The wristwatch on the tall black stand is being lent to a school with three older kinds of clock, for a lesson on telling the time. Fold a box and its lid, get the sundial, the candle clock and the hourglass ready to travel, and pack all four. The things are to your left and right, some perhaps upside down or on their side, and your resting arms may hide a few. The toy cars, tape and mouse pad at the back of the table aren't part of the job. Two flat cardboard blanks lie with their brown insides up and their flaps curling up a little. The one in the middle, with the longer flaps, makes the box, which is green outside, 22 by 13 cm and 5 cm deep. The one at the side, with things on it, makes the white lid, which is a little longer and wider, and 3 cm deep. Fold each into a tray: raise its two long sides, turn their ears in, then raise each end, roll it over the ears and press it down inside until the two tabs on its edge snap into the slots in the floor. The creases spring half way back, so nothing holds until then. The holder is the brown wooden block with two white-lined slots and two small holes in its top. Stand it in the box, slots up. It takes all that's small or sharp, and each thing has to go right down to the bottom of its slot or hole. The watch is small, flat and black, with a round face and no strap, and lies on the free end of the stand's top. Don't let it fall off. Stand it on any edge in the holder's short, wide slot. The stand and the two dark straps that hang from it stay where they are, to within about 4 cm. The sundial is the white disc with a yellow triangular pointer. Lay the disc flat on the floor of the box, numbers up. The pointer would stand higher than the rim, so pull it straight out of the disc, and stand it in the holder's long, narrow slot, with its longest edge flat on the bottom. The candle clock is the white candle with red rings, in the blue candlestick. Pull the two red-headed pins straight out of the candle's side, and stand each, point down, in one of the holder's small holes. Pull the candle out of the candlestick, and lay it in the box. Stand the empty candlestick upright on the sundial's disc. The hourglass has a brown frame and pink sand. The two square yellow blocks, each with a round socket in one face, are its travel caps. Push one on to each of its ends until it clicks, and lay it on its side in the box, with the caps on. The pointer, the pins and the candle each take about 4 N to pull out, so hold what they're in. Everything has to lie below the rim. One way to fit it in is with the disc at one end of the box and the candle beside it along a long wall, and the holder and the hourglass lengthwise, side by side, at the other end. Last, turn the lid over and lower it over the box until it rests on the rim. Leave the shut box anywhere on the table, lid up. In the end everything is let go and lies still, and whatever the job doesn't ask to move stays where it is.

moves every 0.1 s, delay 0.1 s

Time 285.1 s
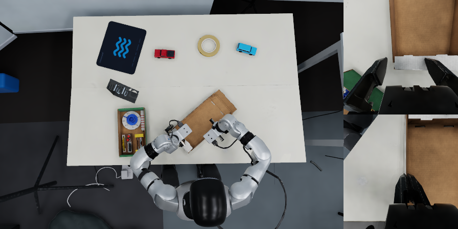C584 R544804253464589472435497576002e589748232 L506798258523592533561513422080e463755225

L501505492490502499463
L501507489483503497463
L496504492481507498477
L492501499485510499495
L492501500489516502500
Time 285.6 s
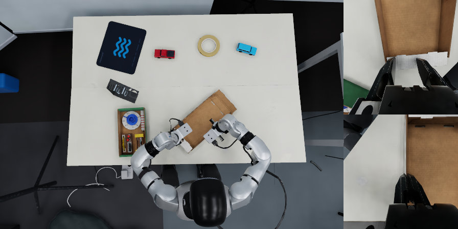C584 R544804253464589472435497576002e589748232 L507798254529595514555495417043e464752227

L493502501493519503500e497465509
L494503501498521504500e499471507
L494504501500522504500
L494504501501522505500
L494503501502522506500
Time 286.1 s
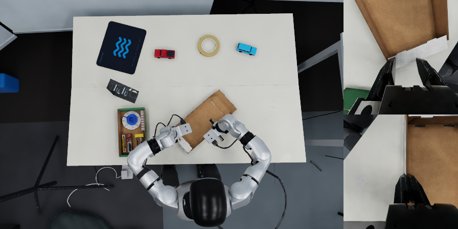C584 R544804253464589472435497576002e589748232 L504798253526597497529490405043e463739231

L494503501502522506500
L494503501502523505500
L494503501502523505500
L494503501502523505500
L493503501502523506500
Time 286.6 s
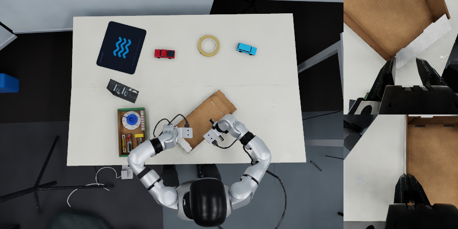C584 R544804253464589472435497576002e589748232 L503798254517598492497493400042e464735232

L493503501502523506500
L494503501502523505500
L494503500502523505500
L494504500504522504500
L494504500506522502500
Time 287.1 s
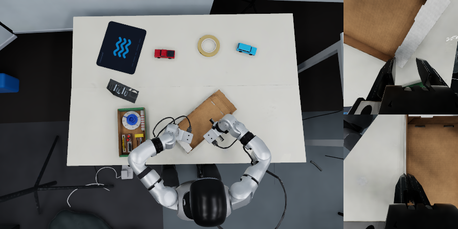C584 R544804253464589472435497576002e589748232 L501799254508599492465495407042e465732232

L495505500509521499500
L495506500512519497500
L496507500513518496500
L496508500514518495500
L496508499514518495500e484506484
